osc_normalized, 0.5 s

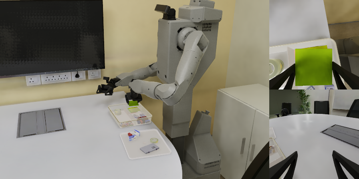R 536 -222 146, 71 70 -9, 70 -71 -1, 74. L 319 -109 82, -11 -52 -85, -99 13 5, 75. Camera 973 1693 888, -33 -88 -34, -94 35 0

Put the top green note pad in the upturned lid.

[0.000, 0.000, 0.000, 0.000, 0.000, 0.000, -0.64, 0.126, 0.447, 0.018, -0.007, -0.002, 0.089, -0.53]
